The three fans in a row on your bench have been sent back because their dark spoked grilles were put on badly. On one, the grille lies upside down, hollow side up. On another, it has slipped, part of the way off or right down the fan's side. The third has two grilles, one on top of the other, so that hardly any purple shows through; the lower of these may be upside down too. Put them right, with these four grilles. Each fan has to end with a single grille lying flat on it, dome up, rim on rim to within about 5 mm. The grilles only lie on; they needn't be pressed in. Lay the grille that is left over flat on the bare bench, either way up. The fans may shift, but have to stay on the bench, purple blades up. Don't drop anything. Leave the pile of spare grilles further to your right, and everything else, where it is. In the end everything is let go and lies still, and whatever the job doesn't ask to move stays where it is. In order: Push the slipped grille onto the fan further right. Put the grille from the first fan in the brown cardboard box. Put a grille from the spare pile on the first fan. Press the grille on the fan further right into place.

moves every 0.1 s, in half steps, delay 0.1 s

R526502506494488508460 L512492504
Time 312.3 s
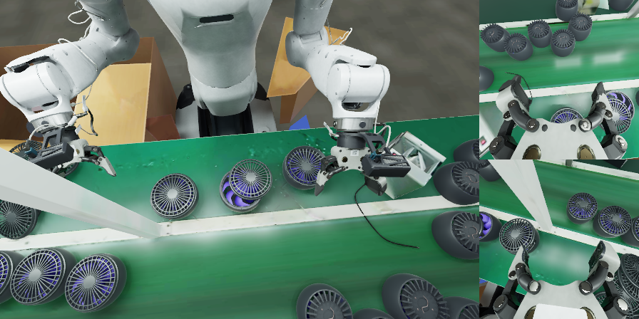C565 R409631292529560425407500464121e407617414 L560625280497558418400499502121e555621403

R552504512488474518460 L524482508
R568508518488470520460 L534476510
R568510518488470520460 L534474510
R568508518488468518460 L534476510
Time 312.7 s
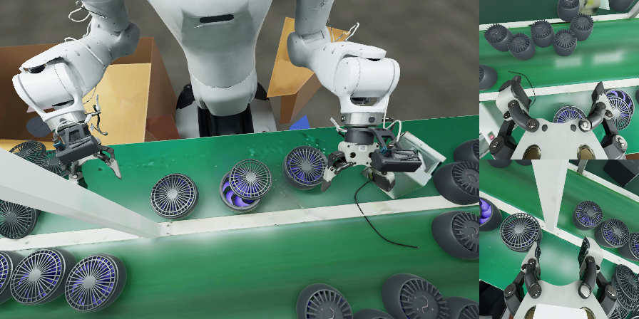C565 R421632294534558426417482448063e407615417 L565622282497558419400498502121e557621403

R568508520488470518472 L532474508
R566508518488470520487e456474518 L532474508
R570506520488468520500e438470512 L532474510
R568510522488466522500 L534476510
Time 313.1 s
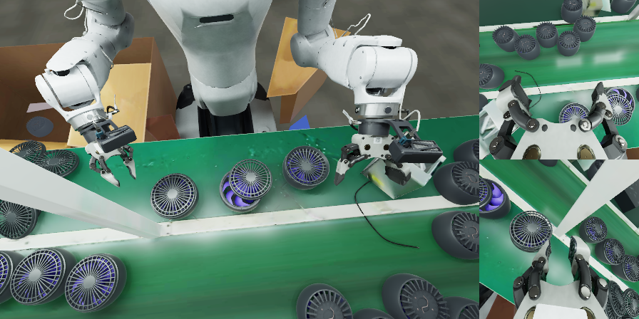C565 R434634297542556429433466434035e403612420 L571618284497558419400498502121e561620403

R568508520488468520500 L534476510e534492502
R568508520488468520500e444480484 L534474508e540490504
R568506518488468520500e436478476 L534476510
R568510520488468522500 L532478512
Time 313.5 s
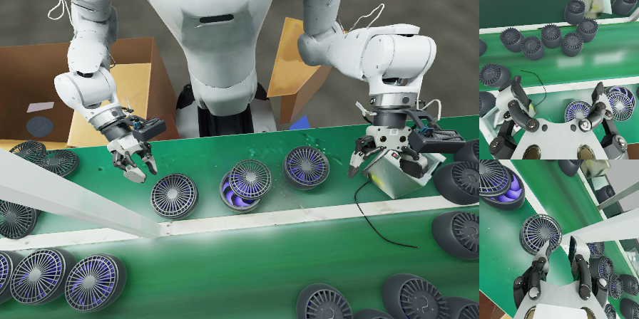C565 R447635301548557433455451425035e393608418 L577614286497558419400498502121e566619403

R568506518486468522500 L532474510
R568504518486468520500 L532474510e542484508
R568504518488468520500e458496446 L534474508e550480512
R568504518488468520500e460498438 L534478512
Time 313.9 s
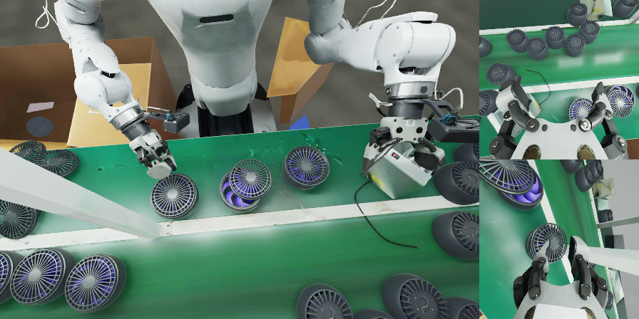C565 R460637305553559439480439423035e386608410 L583609288497558418400498503121e572617404

R566504516486468522500 L534480512
R566504516486468522500 L534480510
R566504516486468520500 L534478510e548474516
R566504514486468520500e490510426 L532476510e554468522
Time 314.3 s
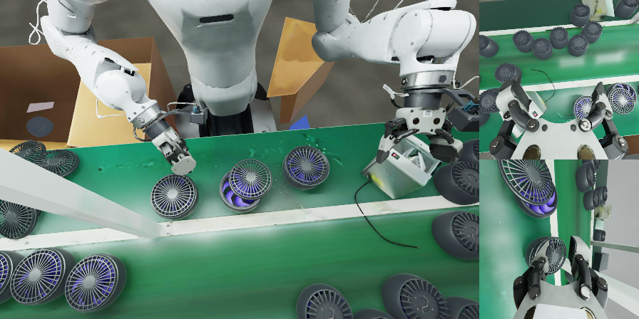C565 R473638308557562446508430429035e382609398 L589604290497557418400497502121e578614405

R566506514486468520500e494510420 L534482512
R562504514484468522500 L534482510
R564504514486470522500 L534480512e538472516
R562502512488472518500 L532478510e542466522
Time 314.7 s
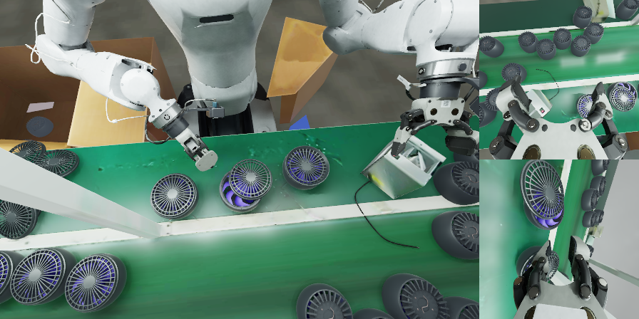C565 R484640312558566452531427439035e382611386 L595601292497558418400498503121e584610407

R554500508488476512500e510502424 L528486510
R544500508490480510500e502494426 L522488506
R520500502494488508500 L512494504e524478516
R518500502496492506500 L510492504e526474520
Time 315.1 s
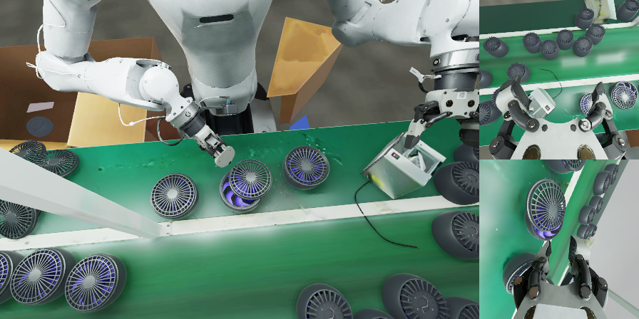C565 R494641314559568456547427450035e385613373 L599597294497557418400498502121e590606410

R520502504496490508500e504494456 L512496506
R522500506496490506500e500488448 L512494504
R514498498494492506500 L510496502
R512500500496494504500 L508496502e518478514
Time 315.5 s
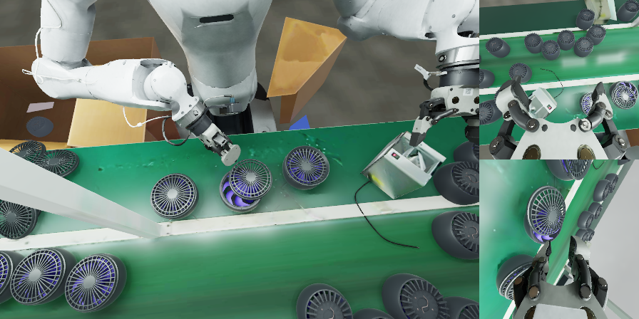C565 R497641315559569458552428454035e386612367 L601597294497558418400499502121e593603412

R512502502496494504500 L506496502e522474518
R512502504498494504500e498484458 L508498504
R514500504498494504500e496478452 L508498504
R508500496494494506500 L506496502
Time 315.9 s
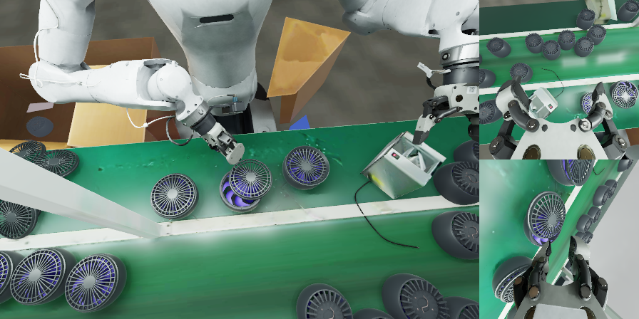C565 R500642316558570459557429458035e387611361 L602596295497558418400499502121e596600414

R506500498
Le508490508
Le508490508
hold
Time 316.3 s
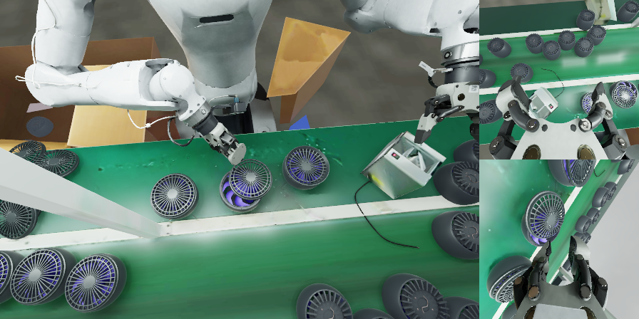C565 R501642316558570459558429460035e388610358 L603595295497558418400499502121e596599414

hold
hold
R526510504502502502500
R554520508506506504500
R574522514508504504500
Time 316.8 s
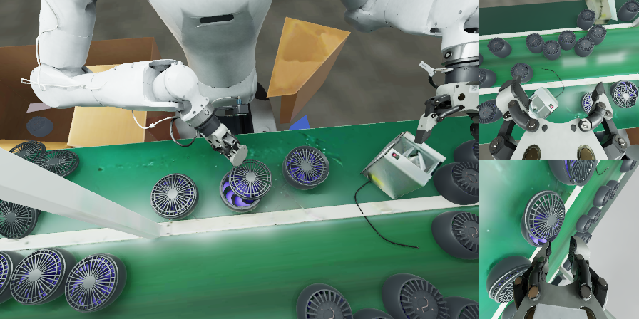C565 R503643315556572458559431459035e392612358 L603595295497558418400499502121e596599415

R578520516506504504500e582522468
R576522514506504504500e580510460
R572520508504502506500
R574520508506504506500
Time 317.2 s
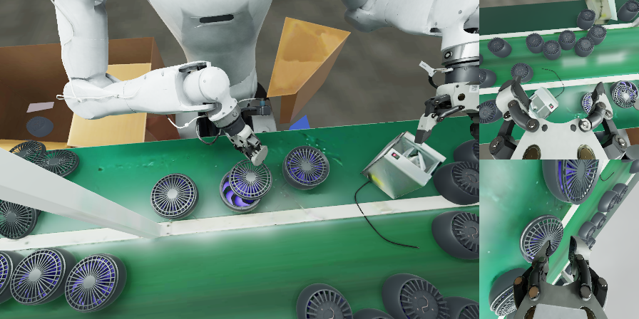C565 R519649317550577459561436453035e410617353 L603595295497558418400499502121e597598415

R576520514506504504500e584502476
R574520516506504504500e578492468
R542526504
R518534502
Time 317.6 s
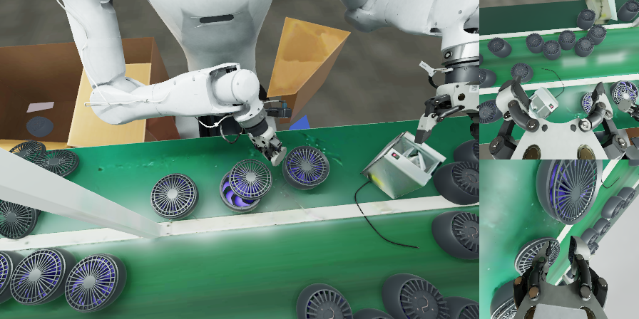C565 R531654319547579461561439449035e422617349 L603595295497558418400499502121e597598415

R500544500e492486476
R498546500e492484472
R486528486
R478510480
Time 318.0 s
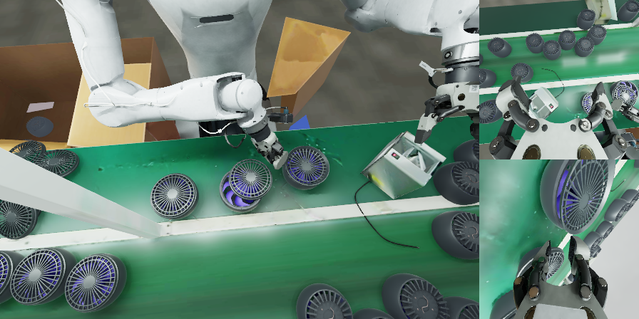C565 R531662319546580461561440449035e422616346 L603595295497558418400499502121e597598415

R478500478
R482498482
R486498486e484482476
R490498492e490482474
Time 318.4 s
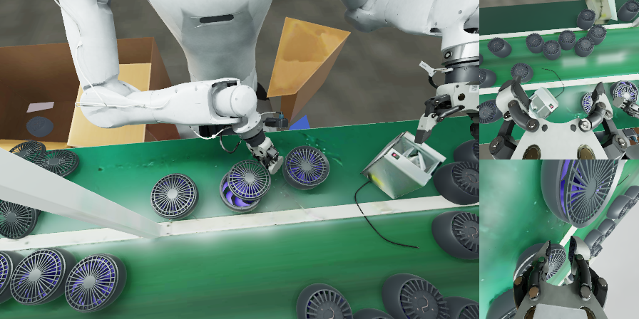C565 R528662316547580462561440449035e419614344 L603595295497558418400499502121e597598415

R492498490
R492500492
R490500492
R490500492
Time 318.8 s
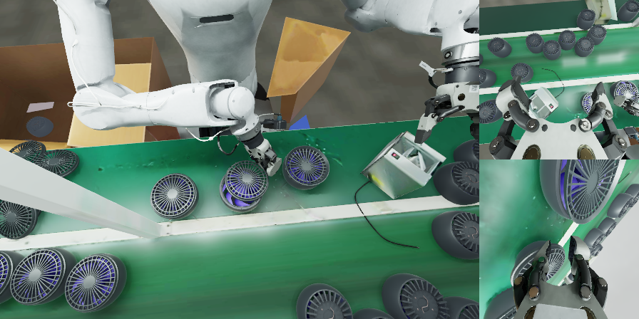C565 R526662315546580461562439450035e418612341 L603595295497558418400499502121e597598415

R490500490e490486484
R492500490e492486484
R492500492
R496502498
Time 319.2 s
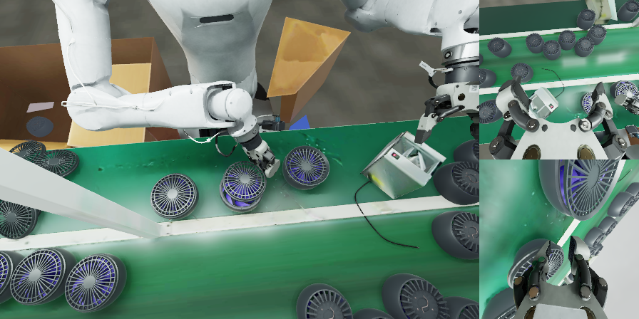C565 R525661313547579461561439450034e416610339 L603595295497558418400499502121e597598415

R498504500
R498504500
hold
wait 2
R492502520
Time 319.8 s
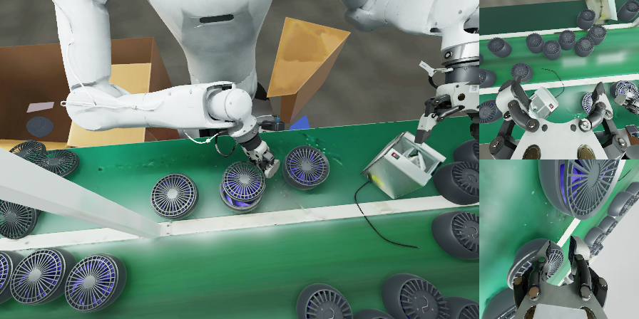C565 R525661313547579461561439449034e416610340 L603595295497558418400499502121e597598415

R488502542
R480500552
R474498546
R480498526
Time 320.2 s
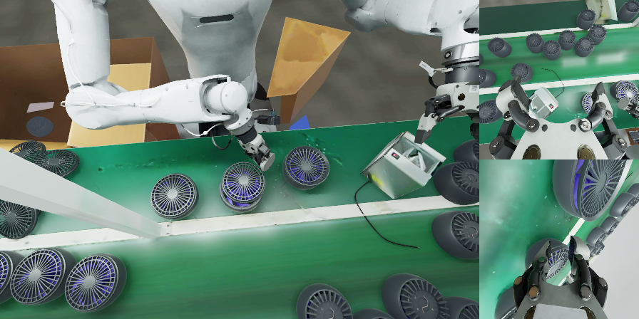C565 R521662321546580461561439449034e413611342 L603595295497558418400499502121e597598415

R480498520
R476494518
R476498520
R486498512
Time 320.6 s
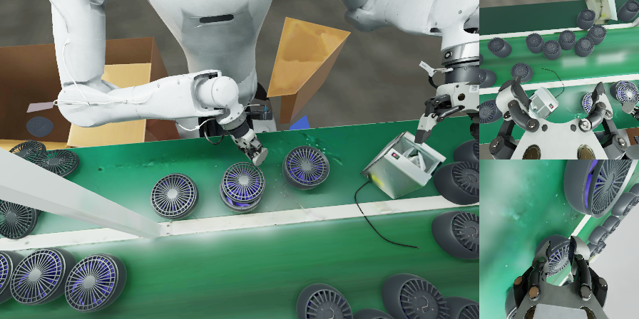C565 R516662324546580461561440449034e408611344 L603595295497558418400499502121e597598415

R492496498
R496494490
R496494486
R500494490
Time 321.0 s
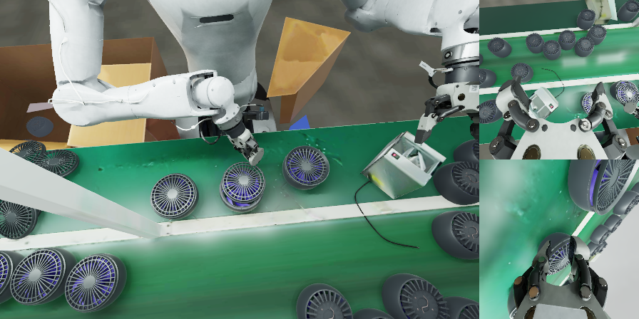C565 R514663324546580461561440449034e406611344 L603595295497558418400499502121e597598415

R500494490
R500494490
R498496488
R498496488
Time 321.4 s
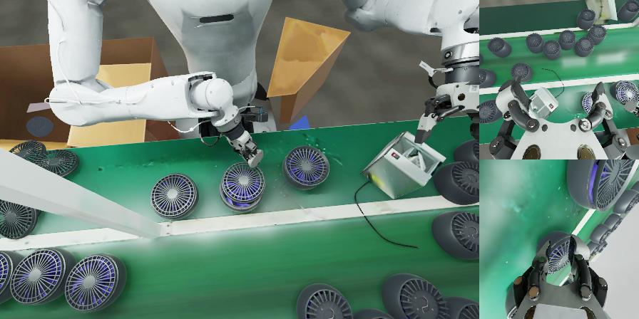C565 R514662322546580461561440449034e405610343 L603595295497558418400499502121e597598415

R498496490
R500496492
R500496496
R502496496
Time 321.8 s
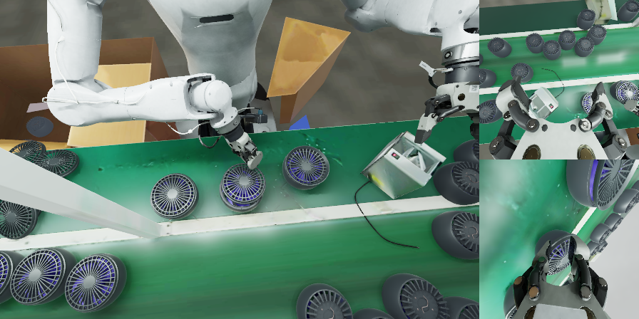C565 R513662321546580461561440449034e404610343 L603595295497558418400499502121e597598415

R502496498
R502494498
R502496498
R502496498
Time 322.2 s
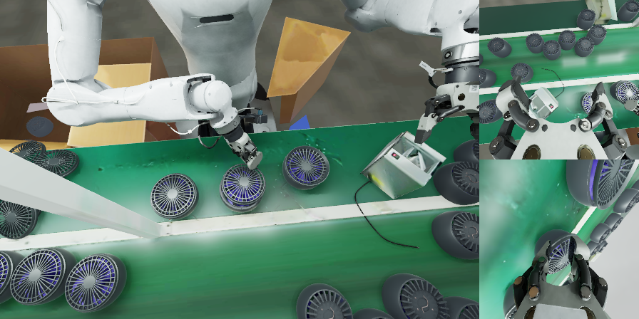C565 R513662321546580461561440449034e404610343 L603595295497558418400499502121e597598415

hold
hold
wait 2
R514500498
R524500496
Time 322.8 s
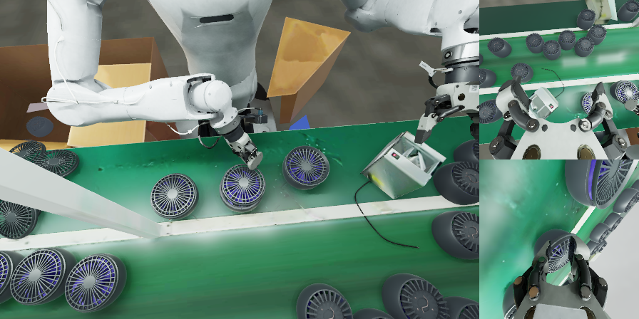C565 R514662321546580461561439449034e405610343 L603595295497558418400499502121e597598415

R524500494
R516500496
R502500492
R494500488
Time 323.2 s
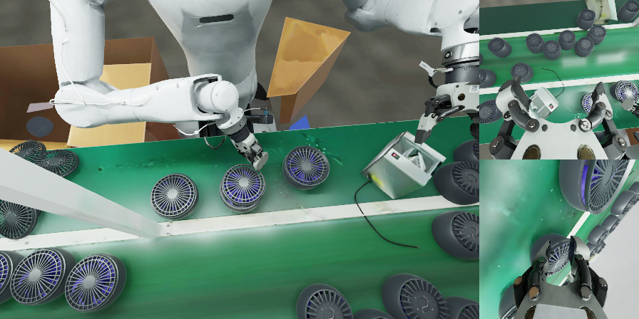C565 R517662320547579461561439449034e408610342 L603595295497558418400499502121e597598415

R492502486
R492502488
R490502488
R490502486
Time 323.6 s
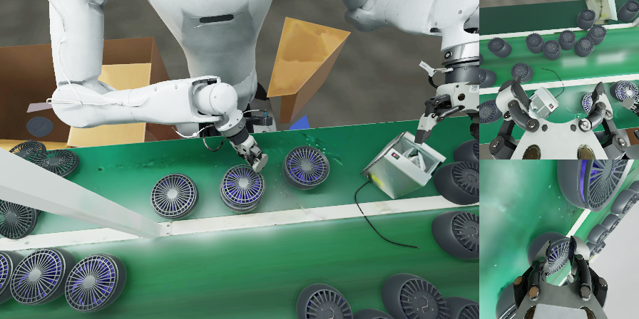C565 R517661318547579461561439449034e408610342 L603595295497558418400499502121e597598415

R492504490
R494504494
R494504496
R496504496
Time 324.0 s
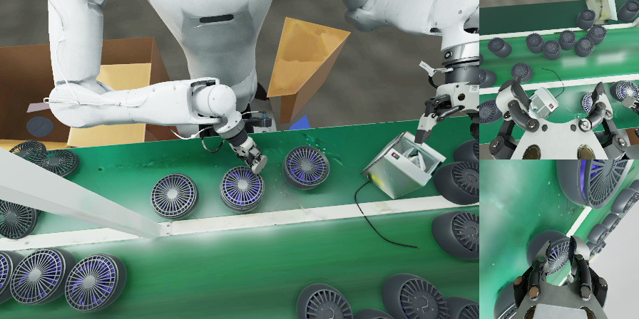C565 R516661317547579461561439449034e407609341 L603595295497558418400499502121e597598415

R496504496
R496504496
R496502496
R496502496
R496502496
R498502498
R498502498
R498502498
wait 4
R494502494502502502500
R492502490
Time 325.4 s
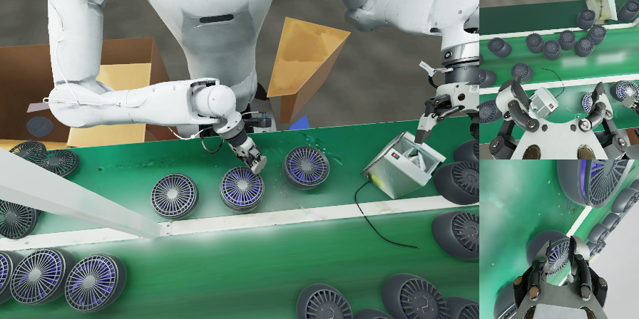C565 R516662316547580462561440449034e407609341 L603595295497558418400499502121e597598415

R494502492
R496502496
hold
hold
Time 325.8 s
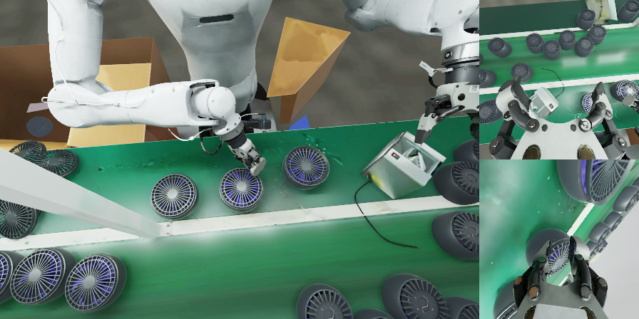C565 R515662315546580461561440448034e407609341 L603595295497558418400499502121e597598415

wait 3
R518464504500498500500
R536428508500496500500
R568422504500490494500
R578444496500486496500
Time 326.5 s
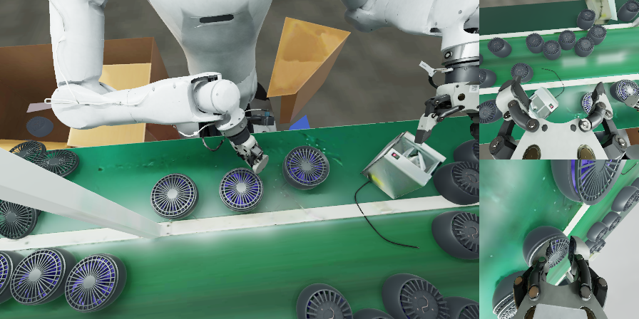C565 R520653315545581463564441450034e412608338 L603595295497558418400499502121e597598415

R576458488500488498500e562468452
R552470494500492496500e538466458
R552476494498490498500
R566480496500488500500
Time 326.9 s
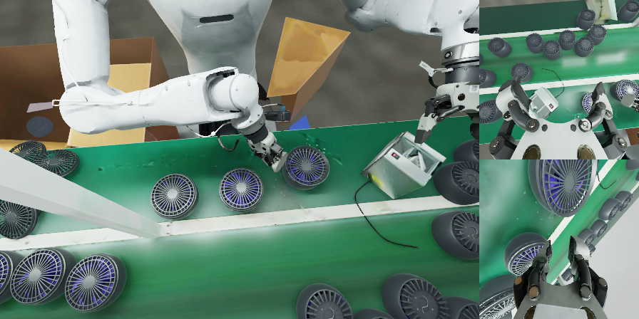C565 R529649313547581465566442453034e421604332 L603595295497558418400499502121e597598415

R580472496500486498500
R582480496502486498500e566454464
R582488498502486498500e568446464
R580492494498486500500
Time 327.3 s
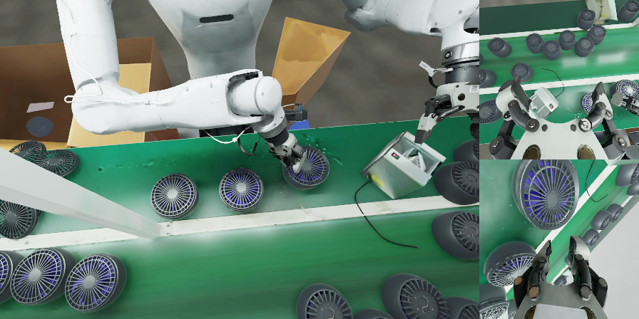C565 R544646310550582471571443459034e433597327 L603595295497558418400499502121e597598415

R554494500498490500500
R554494504500490500500
R568498502500488500500e562454490
R576496500500488500500e570446490
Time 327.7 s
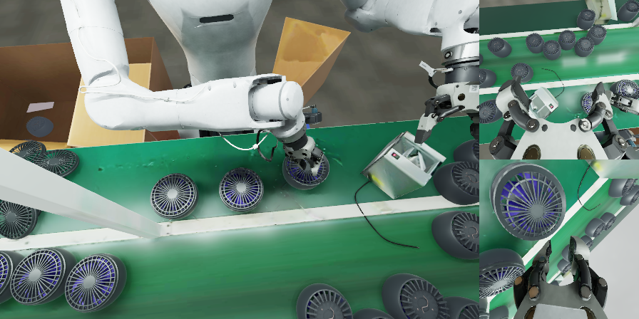C565 R556647309551582475574443463034e444591325 L603595295497558418400499502121e597598415

R552492500498490500500
R544494504498492500500
R544498506500490500500
R542496506500490498500e540470504
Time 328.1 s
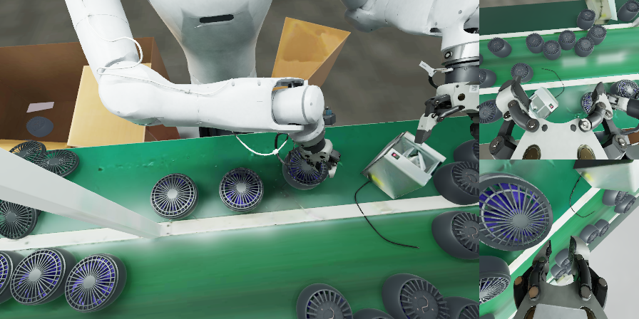C565 R565647308551583478576444467034e453584324 L603595295497558418400499502121e597598415

R534496506500494500500e532470502
R528496504
R526496508500494498500
R522498510500494498500
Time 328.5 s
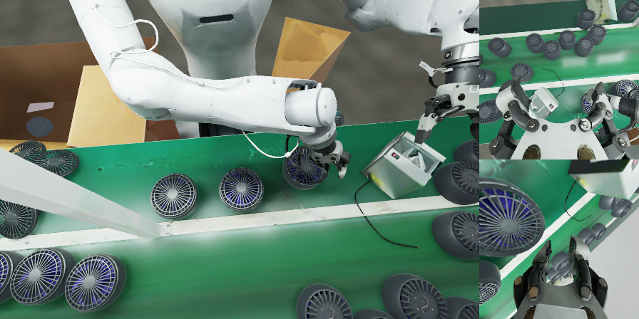C565 R570647307552583479577444469034e459581325 L603595295497558418400499502121e597598415

R518498508
R518496512500496500500
R518496510e518480502
R520496510500494498500e518480502
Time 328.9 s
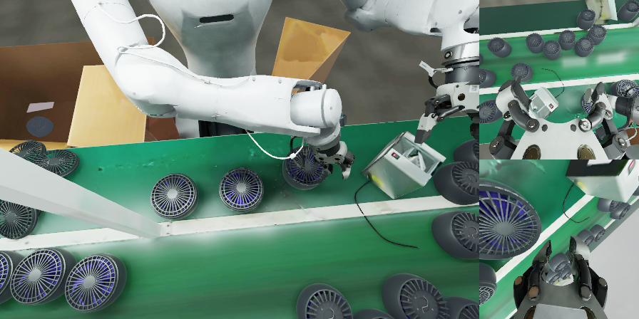C565 R572647307552583479577444469034e461580326 L603595295497558418400499502121e597598415

R514496508
R510498510
R508498510
R508496512
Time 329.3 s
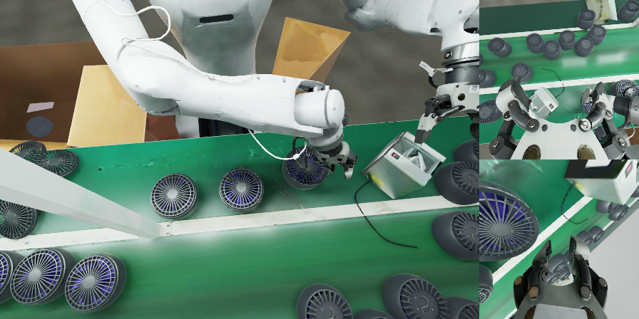C565 R573647306552583480578444471034e462577326 L603595295497558418400499502121e597598415

R508496512
R506498510
R504498508
R502498506
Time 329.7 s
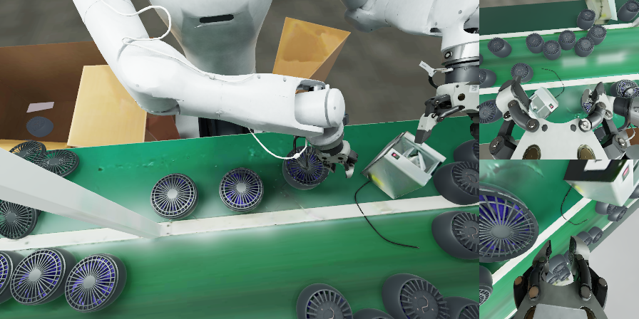C565 R573646307553583480578444471034e463577326 L603595295497558418400499502121e597598415

R502500504
hold
hold
R510528500500496500500
R520556496500494500500
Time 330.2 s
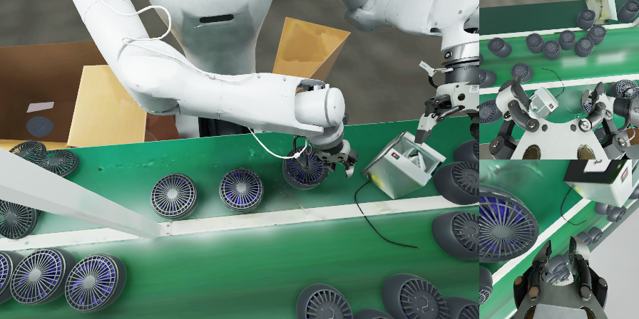C565 R574647308553582481578443472034e463578327 L603595295497558418400499502121e597598415

R518562496502494502500
R512554500
R506550500
R492534512
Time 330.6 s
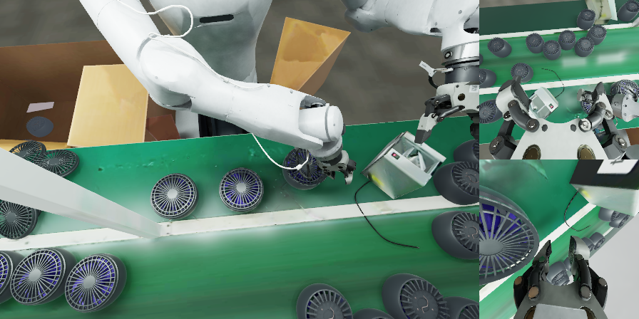C565 R577659305553582481579443477034e468582332 L603595295497558418400499502121e597598415

R480516526506502500500
R476502520
R474502516
R472502516
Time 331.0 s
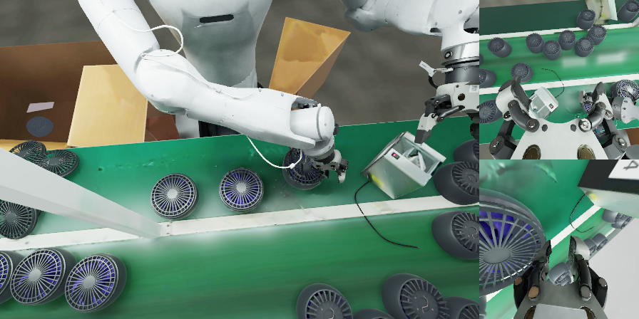C565 R574661309553583482579444475034e464587332 L603595295497558418400499502121e597598415

R472502516
R482504510
R492504504
R490472504500502496500
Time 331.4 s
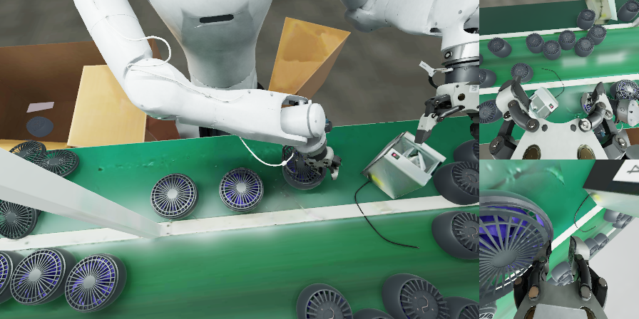C565 R570661311554583482579444475034e458589330 L603595295497558418400499502121e597598415

R484442508500502494500
R464450518496502486500
R444470524492504480500
R442492526496502484500e418516482
